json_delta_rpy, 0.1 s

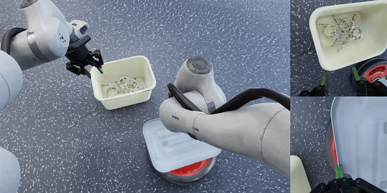R 414 -86 161, 3 9 -100, -94 -34 -6, 1. L 537 233 257, 1 -30 -95, 29 -91 29, 49. Camera 53 14 957, 48 2 -88, 4 -100 0

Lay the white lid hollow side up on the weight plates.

{"right": {"position": {"x": -0.5, "y": -0.5, "z": -11.7}, "rotation": {"roll": -0.6, "pitch": 0.2, "yaw": -0.1}, "grip": 0.00}, "left": {"position": {"x": 4.6, "y": 9.1, "z": -11.2}, "rotation": {"roll": 4.8, "pitch": 0.2, "yaw": 0.1}}}
